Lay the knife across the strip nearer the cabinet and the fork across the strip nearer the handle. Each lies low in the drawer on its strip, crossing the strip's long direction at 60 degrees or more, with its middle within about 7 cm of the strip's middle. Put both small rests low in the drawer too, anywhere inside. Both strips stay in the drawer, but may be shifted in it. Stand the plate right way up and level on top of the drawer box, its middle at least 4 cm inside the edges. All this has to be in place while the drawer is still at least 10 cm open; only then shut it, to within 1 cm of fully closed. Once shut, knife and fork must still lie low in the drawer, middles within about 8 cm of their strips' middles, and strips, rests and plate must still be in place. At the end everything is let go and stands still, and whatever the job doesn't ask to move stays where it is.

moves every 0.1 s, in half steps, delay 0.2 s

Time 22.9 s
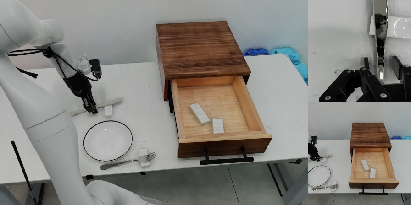C548 R434713436520598506528500404028e422572366

R499502494498500500490
R499504494498500500490
R499504494498500500490
R499504494
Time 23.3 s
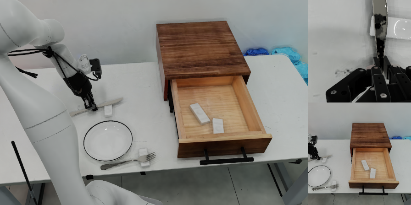C548 R434713436520598506528500404011e422572365

R498504496
R498504496
R498504496
R498504496
R500502496
R500502496
R498504496
R498504496
R500502496
R500502496
R498504496
R498504496
R500482496
R500462496
R504428504
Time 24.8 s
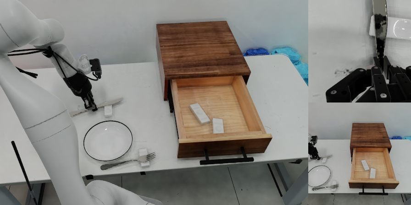C548 R434713435520598505528499404011e423572365

R509404509
R537402508
R560410502
R593426495504498500490
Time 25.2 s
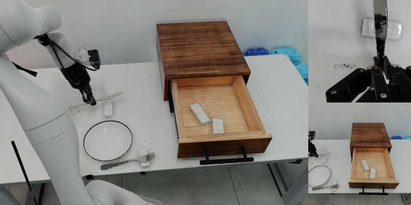C548 R437698434520598504529498404011e428566360

R611440493
R622450488502498502490
R622452488
R624458486502500502490
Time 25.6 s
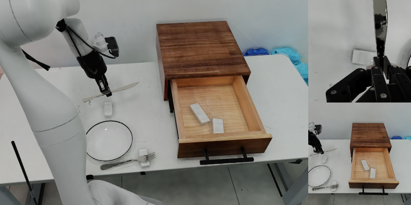C548 R458686432520598506532499405011e442559353

R624464486502498500490
R624472486
R626478486502498502490
R628486485
